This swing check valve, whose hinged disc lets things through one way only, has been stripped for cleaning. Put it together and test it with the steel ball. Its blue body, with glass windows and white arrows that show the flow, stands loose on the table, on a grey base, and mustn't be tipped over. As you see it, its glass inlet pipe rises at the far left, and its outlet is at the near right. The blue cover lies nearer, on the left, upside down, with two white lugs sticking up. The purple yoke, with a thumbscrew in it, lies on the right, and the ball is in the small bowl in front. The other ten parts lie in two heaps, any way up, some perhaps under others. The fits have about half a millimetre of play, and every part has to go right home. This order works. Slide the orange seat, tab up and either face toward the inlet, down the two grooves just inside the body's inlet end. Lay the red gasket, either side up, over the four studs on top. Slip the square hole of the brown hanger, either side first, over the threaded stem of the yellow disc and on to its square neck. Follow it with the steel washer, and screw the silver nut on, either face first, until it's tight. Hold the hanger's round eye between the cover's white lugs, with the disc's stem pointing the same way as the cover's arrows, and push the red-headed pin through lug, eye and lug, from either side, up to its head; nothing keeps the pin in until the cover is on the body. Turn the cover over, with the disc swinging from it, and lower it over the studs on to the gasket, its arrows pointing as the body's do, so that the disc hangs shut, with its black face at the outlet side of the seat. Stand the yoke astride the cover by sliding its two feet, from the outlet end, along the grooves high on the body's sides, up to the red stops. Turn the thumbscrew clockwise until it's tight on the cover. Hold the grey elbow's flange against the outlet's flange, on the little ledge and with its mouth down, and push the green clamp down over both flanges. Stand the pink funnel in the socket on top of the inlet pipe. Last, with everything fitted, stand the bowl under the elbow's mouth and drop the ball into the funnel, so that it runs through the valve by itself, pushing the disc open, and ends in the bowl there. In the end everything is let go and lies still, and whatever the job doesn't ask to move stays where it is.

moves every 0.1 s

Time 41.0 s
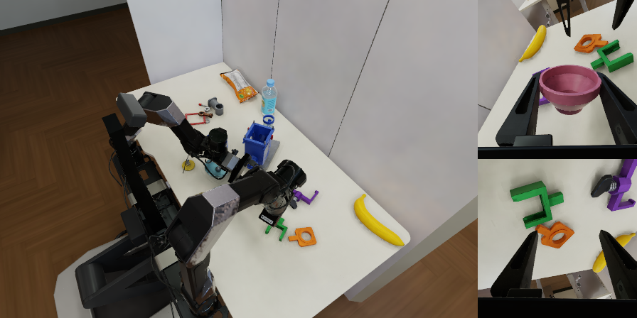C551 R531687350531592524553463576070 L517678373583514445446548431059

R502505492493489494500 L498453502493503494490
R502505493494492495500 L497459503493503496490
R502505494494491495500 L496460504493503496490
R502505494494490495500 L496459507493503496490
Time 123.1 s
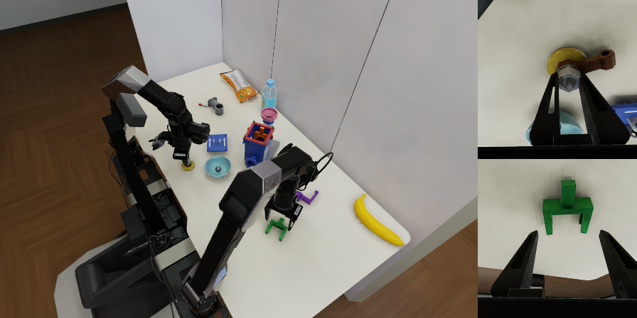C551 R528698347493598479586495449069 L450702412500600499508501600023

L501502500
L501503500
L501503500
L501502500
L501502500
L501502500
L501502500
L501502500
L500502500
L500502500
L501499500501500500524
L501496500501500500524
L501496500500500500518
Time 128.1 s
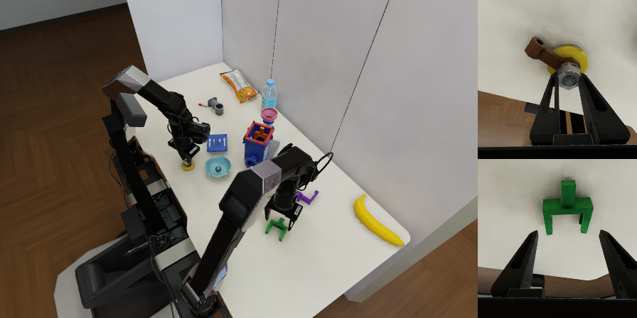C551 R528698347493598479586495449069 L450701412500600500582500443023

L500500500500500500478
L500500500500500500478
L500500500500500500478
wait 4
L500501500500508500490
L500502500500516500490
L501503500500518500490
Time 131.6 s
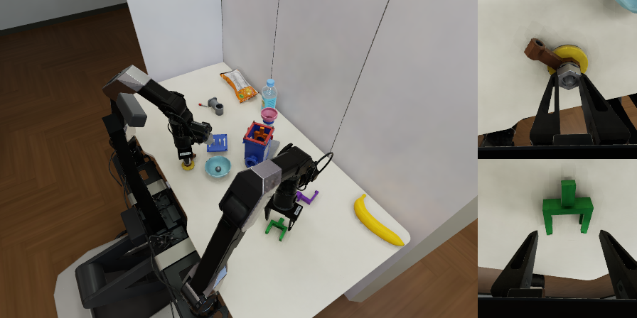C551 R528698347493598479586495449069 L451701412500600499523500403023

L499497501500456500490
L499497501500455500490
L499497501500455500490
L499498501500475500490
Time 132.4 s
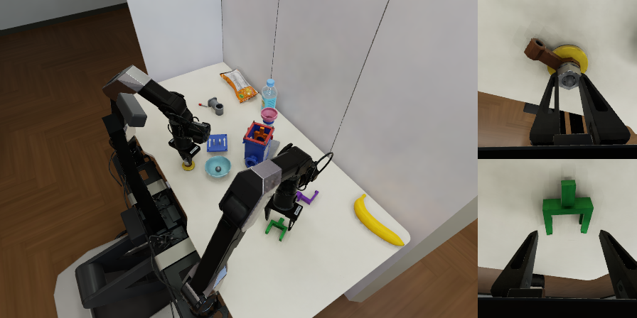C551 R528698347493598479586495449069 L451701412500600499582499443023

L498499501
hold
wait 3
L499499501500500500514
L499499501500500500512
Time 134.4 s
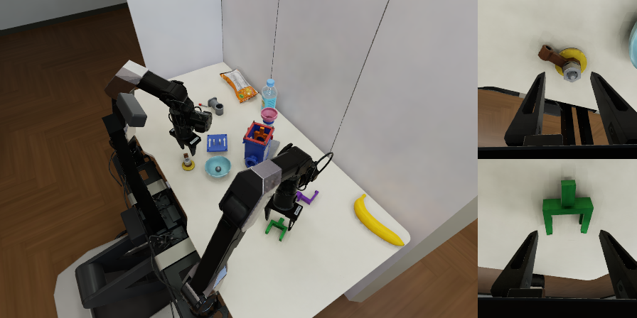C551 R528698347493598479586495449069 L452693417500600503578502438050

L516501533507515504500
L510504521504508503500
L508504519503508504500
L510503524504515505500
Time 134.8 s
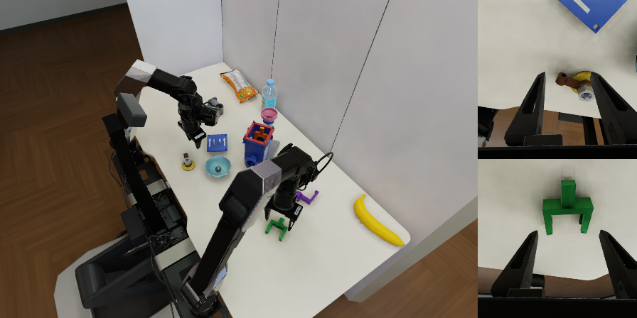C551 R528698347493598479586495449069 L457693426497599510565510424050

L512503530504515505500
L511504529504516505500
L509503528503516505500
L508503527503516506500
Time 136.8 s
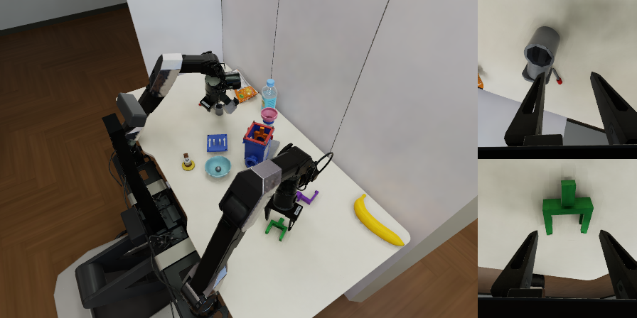C551 R528698347493598479586495449069 L472693480491592538435524427050

L504503516502509504500
L504504514502506503500
L504504514502509504500
L504505515501507503500
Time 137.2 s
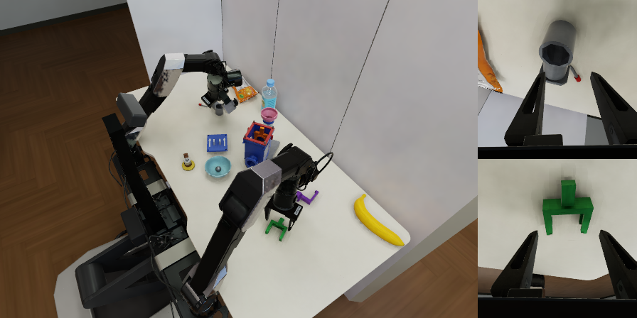C551 R528698347493598479586495449069 L473694486492591541426522437050

L503504512501505502500
L502504510501504502500
L501505507501503502500
L501506507501503502500
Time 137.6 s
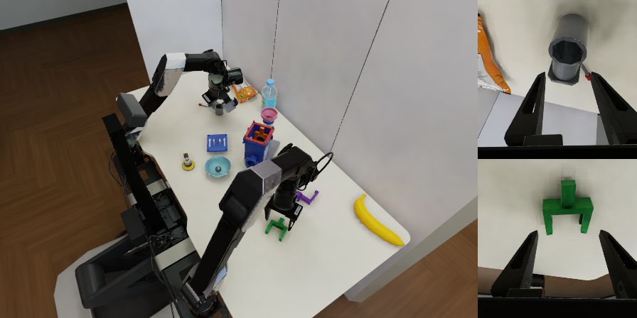C551 R528698347493598479586495449069 L474694490492590543422522442050

L501506506501503502500
L500506506501503502500
L500505505
L500503503
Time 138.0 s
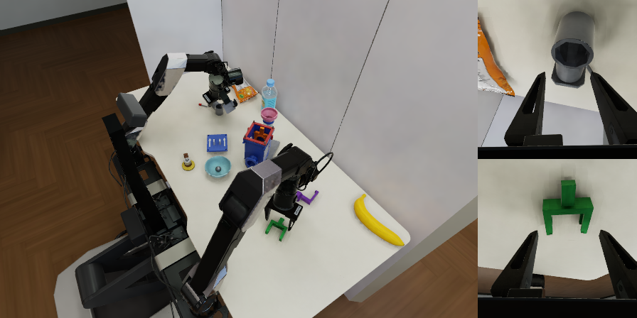C551 R528698347493598479586495449069 L474696492492589545420521444050

hold
hold
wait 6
R499508498497500503500 L498506501498500504500
R498514498495500506500 L497512502496500507500
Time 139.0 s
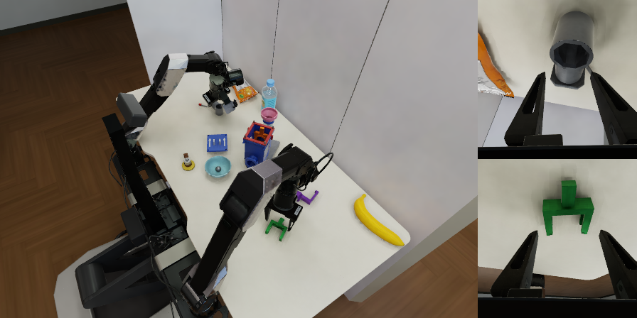C551 R528698346492597478586496449069 L473697492490589544419519445050

R499512498496500505500 L498512503497500505500
R499510498497499504500 L499511503497500504500
R499508497497499504500 L498508502498500504500
R498509497497500504500 L499508502498500504500
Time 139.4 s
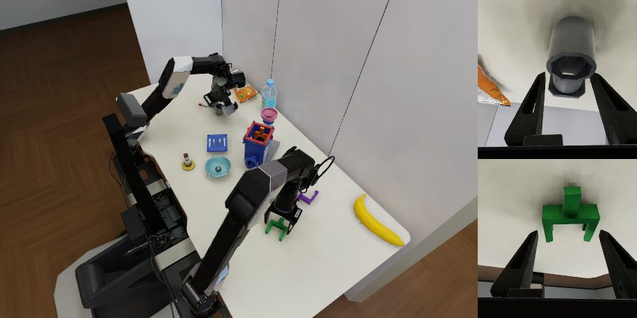C551 R528703345486595473587499450069 L473701493484590541418511444050

R499507498498500503500 L499506501
R499506498 L499506502
R499506498499500501500 L498506502499500501500
R499507497498500502500 L498506502498500502500
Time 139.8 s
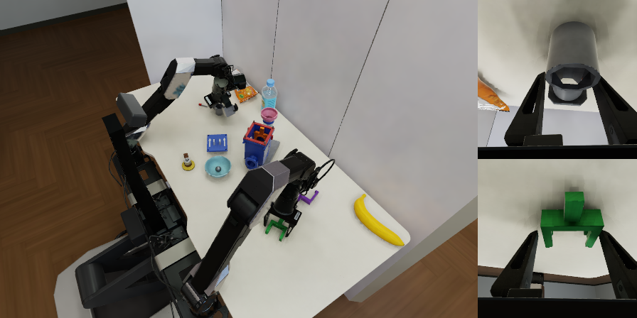C551 R527705345484594471587500450069 L472703494482590540417508444050

R499507498 L499506502
R499505499 L499505501
R500502499
hold
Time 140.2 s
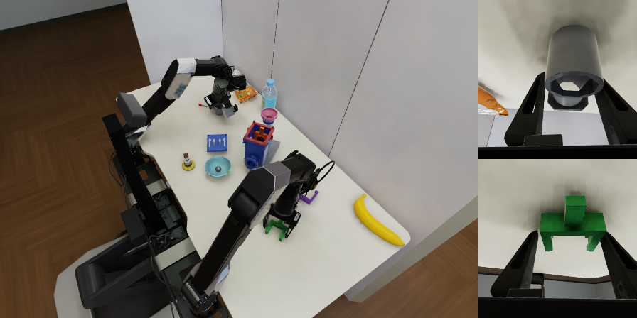C551 R527707344483594470587500450069 L472705495481590539417507444050

hold
hold
R500501500500500501460 L500499500500500500460
R500501500500500500460 L500499500500500500460
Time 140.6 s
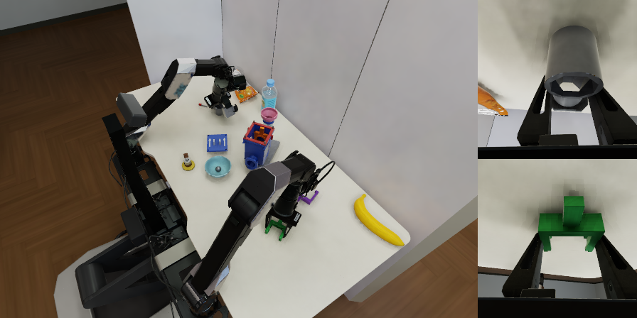C551 R527707344483594470587500451056 L472705495481590539417506444036

R500501500500500500460 L500499500500500500464
R500501500500500500460 L500500500500500500465
R500500500500500500460 L500500500500500500465
L500500500500500500465
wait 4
R502495501505501499490 L504490498502497496490
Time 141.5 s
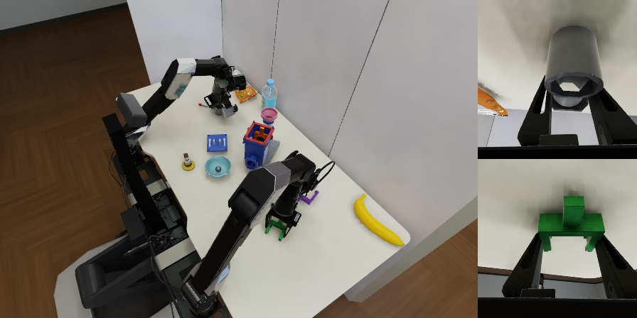C551 R527707344482594471587501451056 L472704494481590539418507443036

R504490503510501497490 L508480497505495492490
R507488505515502495490 L509475494507492489490
R508487504517502495490 L507475489508490487490
R509488503518501495490 L505477487508489487490
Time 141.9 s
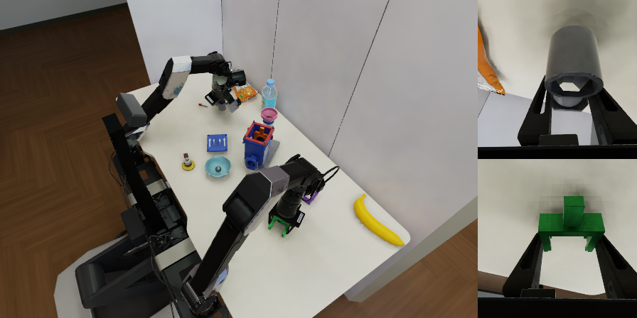C551 R530704347487599491586507450056 L475697493488589545429524434036

R509490503518501495490 L503478486508489487490
R508490502518501495490 L502482486507488488490
R508491501517500495490 L501484486506488488490
R508491501517500494490 L500487487507488488490
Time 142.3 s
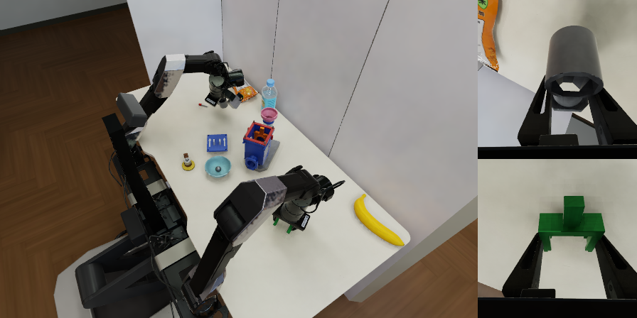C551 R534701349493598516587514453056 L475691488493585552449541425036

R508492501517500494490 L500489487507488487490
R507491499517499494490 L499491486506488487490
R507491498517499493490 L499492487506488487490
R506491497517499493490 L499493488506489488490
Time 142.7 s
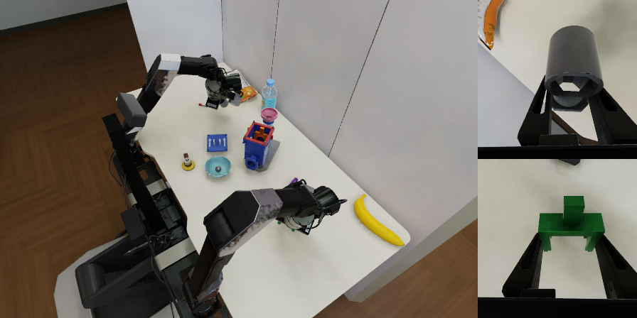C551 R537699349500592540590517460056 L475689484498581558473555421036

R505490497517499493490 L499495489506489487490
R503491496516499492490 L499497490506488487490
R502490495516498491490 L498498490505488487490
R500490493516498491490 L499499490505489487490
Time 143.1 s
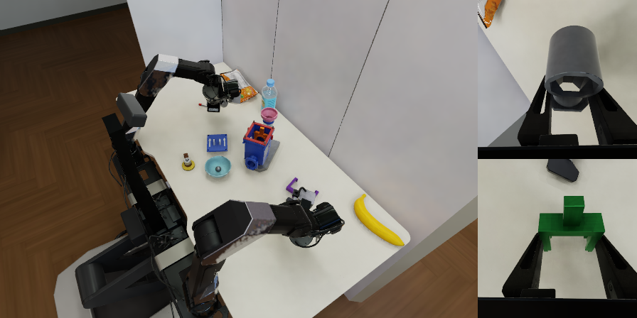C551 R538695348508579561593516467056 L474688481500577564499564423036

R500490492515499491490 L499499491506489486490
R497490492515499491490 L499500492506490486490
R496490492515499490490 L498501492505490486490
R494491491515499490490 L498501493505490486490
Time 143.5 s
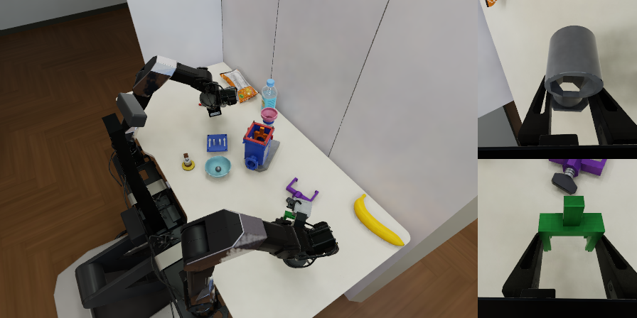C551 R538692346514564575595511472056 L473689479503572570522567429036

R492492490515499490490 L499501494505490486490
R490495490515499490490 L499502495505490485490
R488498490515499490490 L498503495505490485490
R489513491512500492490 L497503495505491485490
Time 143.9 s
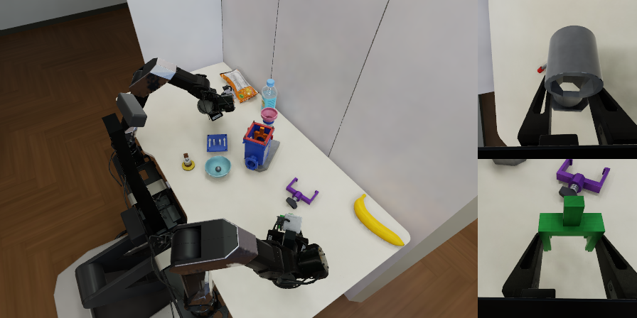C551 R534691343521541589597501477056 L473691477506565576550564441036

R491525492510500494490 L498503496505492485490
R493529495506500499490 L498503497505492484490
R497528497 L497503497505491484490
R499514500 L498501497503495491490
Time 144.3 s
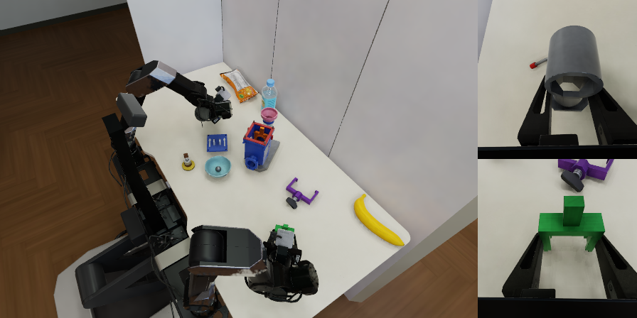C551 R533700341523534591597499476056 L471692477509558581568555452036

R499504500 L499501497503496491490
L498502498504493485490
R500498500 L496504498504493484490
R500498501 L496503499504493484490
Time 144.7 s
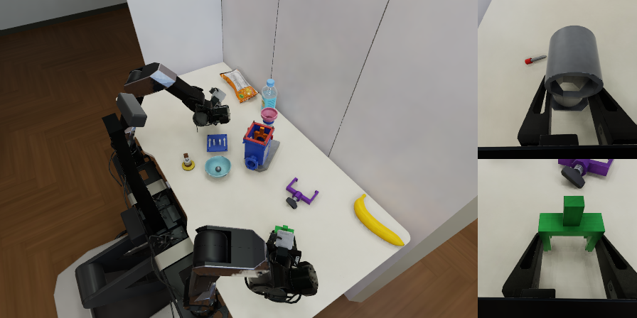C551 R532701341522534591597500476056 L470694477511552585583542463036

R500498501 L496502499504493483490
L496503499505493483490
L495503500505493483490
L495503500504494483490
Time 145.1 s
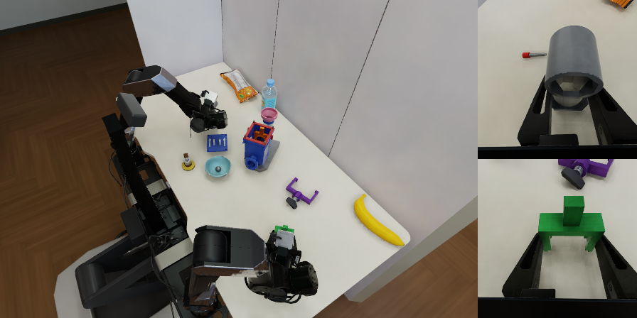C551 R532701341522534591597500476056 L468696477513543589594522476036

L495504501503495485490
L496504500503496487490
L497503500503497490490
L497504500502497493490
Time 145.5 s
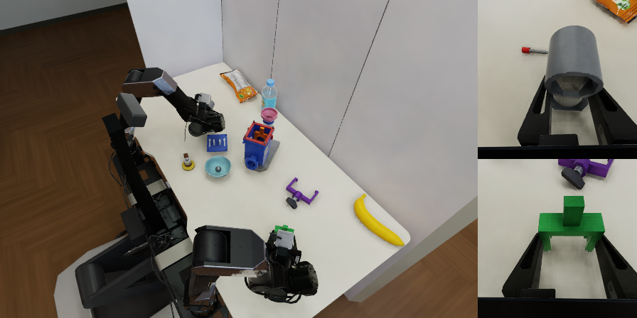C551 R532701341522534591597500476056 L467697478514537592598506482036

L498505500502497493490
L499505500502499495490
L499504499
L499501499
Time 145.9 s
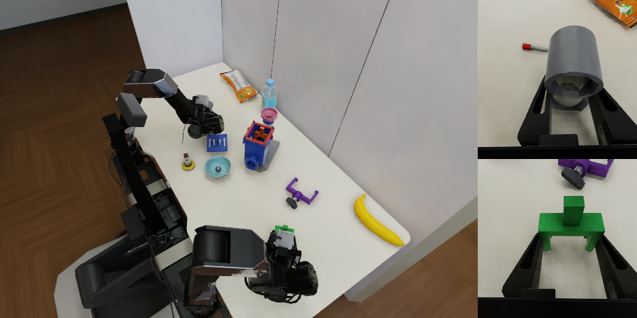C551 R532701341522534591597500476056 L466698478514535593599501484036

L501500498
hold
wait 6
R500503500 L500503500
R500506499 L500506500
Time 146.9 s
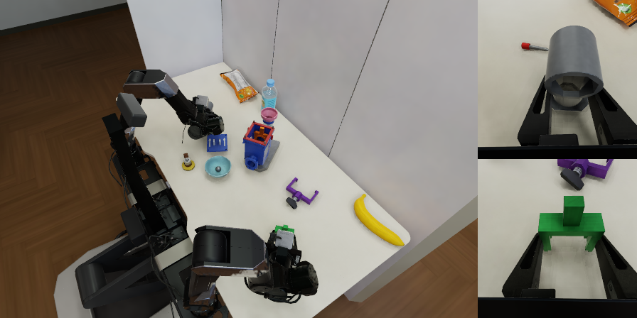C551 R533701341523534591597499476056 L466699478515535593599501484036

R499509499 L500507500
R499510500 L499508500
R500508500 L500506500
R500504500 L500503500
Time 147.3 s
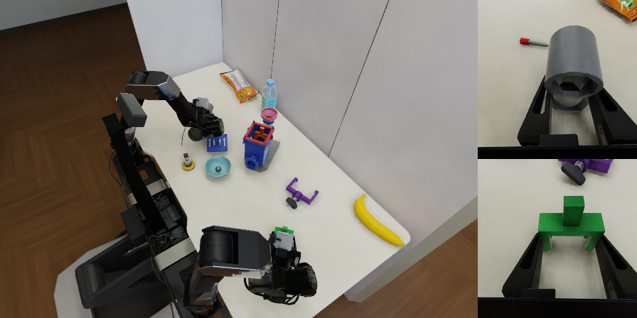C551 R533703341522534591597499476056 L466701478515534593599501484036

R499502500
hold
hold
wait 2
R500501500500500500514 L500501500500500500514
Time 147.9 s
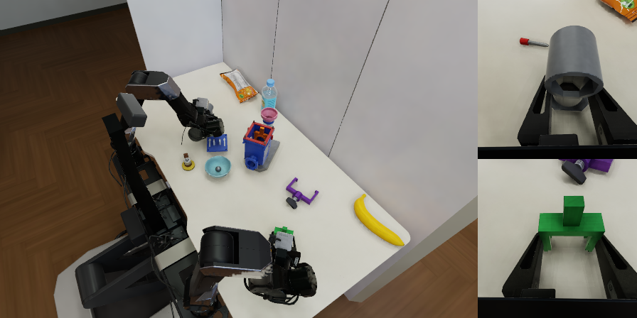C551 R532704341522534591597500476056 L466701478515534593599501484036

R500501500500500500509 L500500500500500500509
R500501500500500500507 L500500500500500500507
hold
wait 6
R498495490 L499496490500500500506
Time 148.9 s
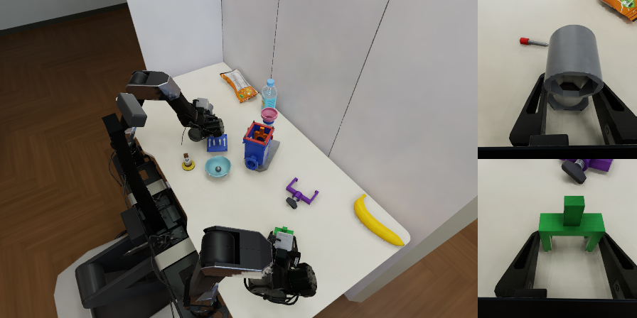C551 R532704341522534591597500476065 L466701478515534593599501484045

R496491481 L497492479500500500506
R503485478497501498500 L497484472499501501500
R506483479494501497500 L496479471497501503500
R507486484495501498500 L498482477497501503500
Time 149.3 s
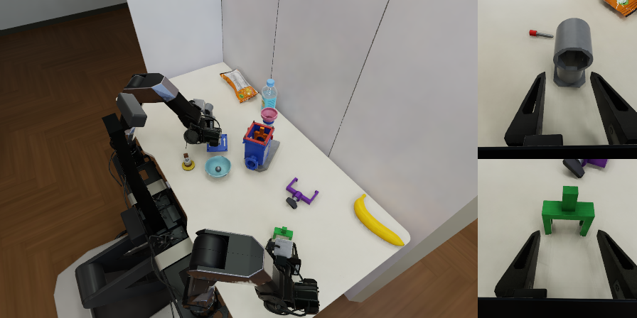C551 R531700333521537590598497478065 L463696468513537592599501485050

R508487490491500500500 L494478483494501507500
R508488495486499502500 L487473487490501512500
R507488499490498499500 L492477492493500506500
R504488502490498501500 L491480498492500506500
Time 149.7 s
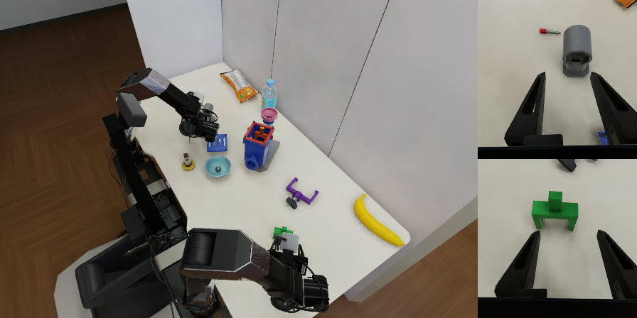C551 R534697331520551584598497479065 L460688463508549587598513483050

R502490502486499505500 L487482500489500511500
R502487505485498505500 L486479503487501511500
R499486506485498505500 L486480504487502511500
R497486507484499505500 L486483505487503510500
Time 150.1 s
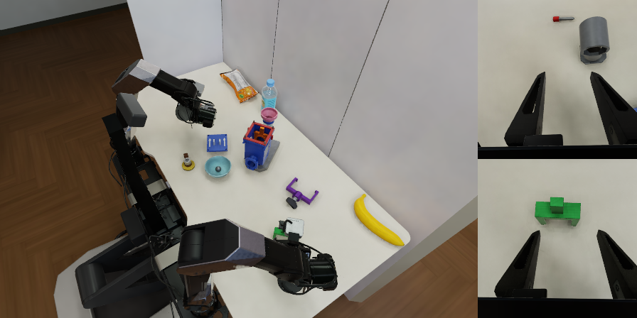C551 R533694332512570570598503480065 L454682463501565576593528476050

R496485508484500504500 L487486505486504510500
R495484509486500502500 L488487505486505509500
R495485509486500501500 L489488505487506508500
R497487509489501499500 L490489505487507507500
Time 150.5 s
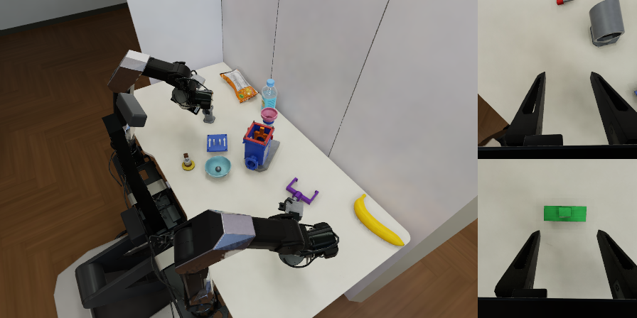C551 R532690334510583555597504477065 L450679463497577564586535463050

R499489510492501497500 L490491505486507507500
R499494506496500498500 L491492505487508506500
R499496503 L492492504487509505500
L493493503487511504500
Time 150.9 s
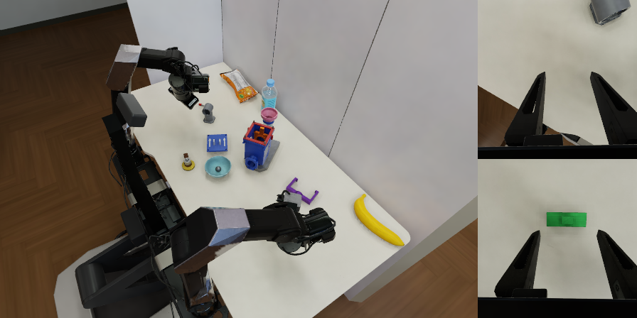C551 R531687336511586549597501477065 L447676464496589545574534441050

L494493504488511503500
L495494504488511502500
L496495504489512501500
L497495505489512501500
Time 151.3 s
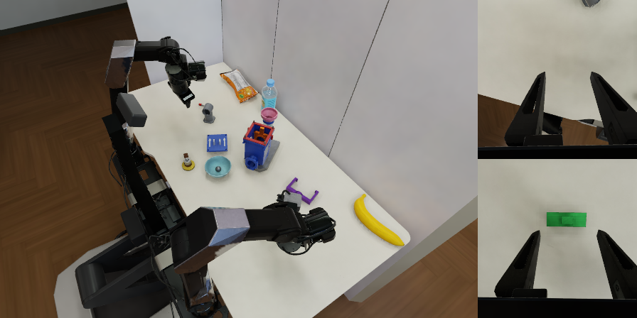C551 R531687336511586549597501477065 L446675464498595531561526425050

L498495504489513500500
L499497505490513499500
L499499505490513499500
L500498505490514498500
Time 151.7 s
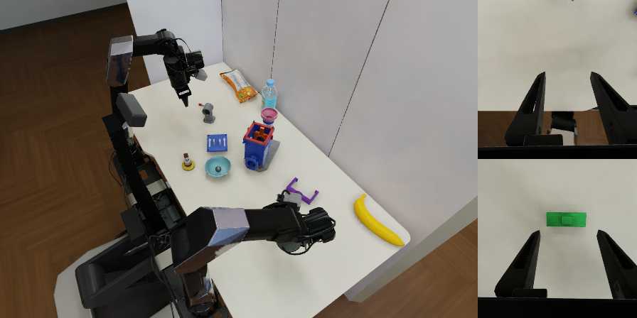C551 R531687336512586549597500477065 L446674465504599513540510409050

L501498506491514497500
L502499506492513496500
L503500507492514496500
L504501507492514495500
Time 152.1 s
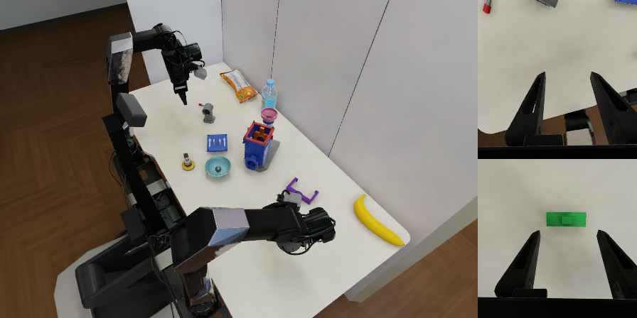C551 R531687336512586549597500476065 L447673466512599499518497402050

L504502508492513494500
L504503508492514494500
L503504509493514494500
L504506510493513493500
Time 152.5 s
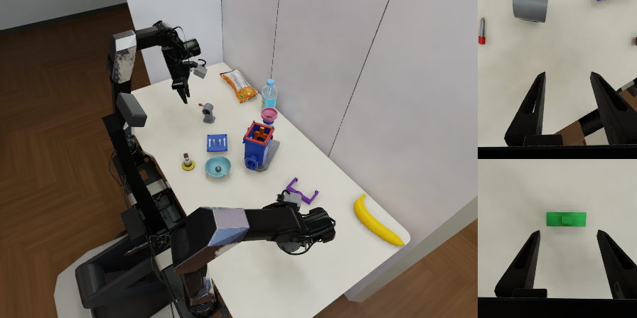C551 R531687336512586549597500476065 L449674468520597484494485401050

L505506510493512492500
L505506511493512491500
L505507511494513490500
L504508512494512490500
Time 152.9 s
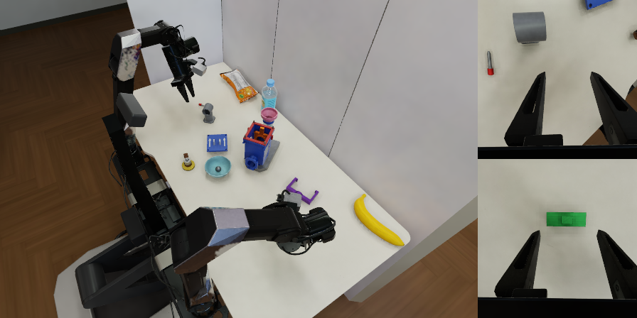C551 R531687336512586549597500476065 L451675471529591471470480407050

L504509512494511489500
L505511513494510488500
L505512513495510488500
L505513513495509487500
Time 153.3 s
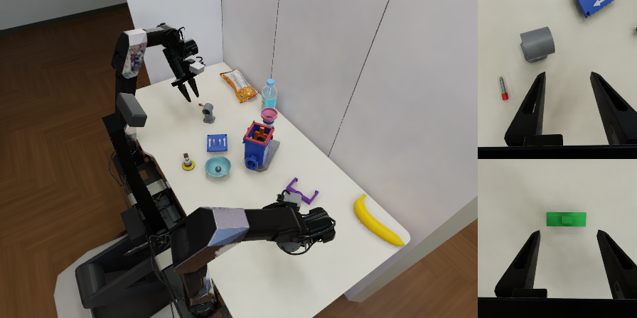C551 R531687336512586549597500476065 L454679475540582459450481415050

L505514513495508487500
L504516514495507486500
L504517514495507485500
L504520513494505485500
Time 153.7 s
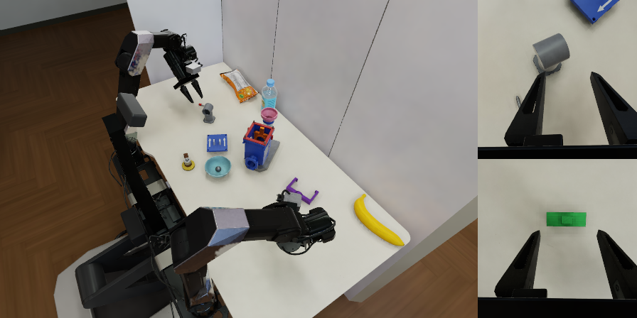C551 R531687336512586549597500476065 L456683479551569448437490423050

L505523512494504485500
L505525508495503487500
L505523504496501490500
L504519502497500492500
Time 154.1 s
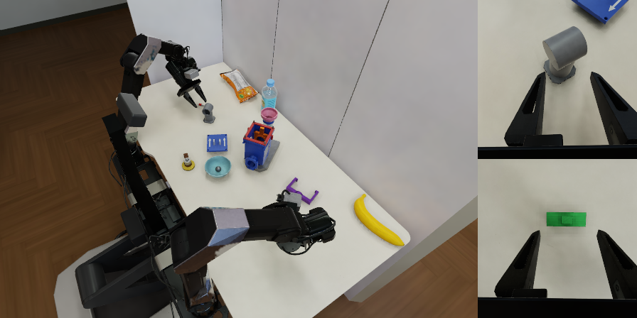C551 R531687336512586549597500476065 L459691481560555442432498427050

L502512501498500495500
L502509499
L503507498499500499500
L504506497499501498500
